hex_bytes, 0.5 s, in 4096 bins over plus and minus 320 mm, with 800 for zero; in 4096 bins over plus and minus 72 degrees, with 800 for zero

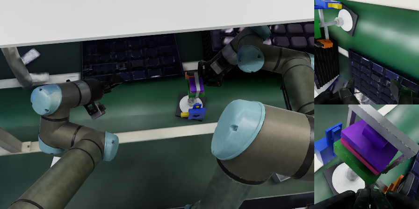R 165 899 522, -54 82 -17, -65 -29 70, 0. L -150 807 463, 44 71 55, -78 61 -16, 65. Camera 1024, 0 90 43, 100 0 0

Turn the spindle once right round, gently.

81580B6D9800800800FF3800800800800800800439
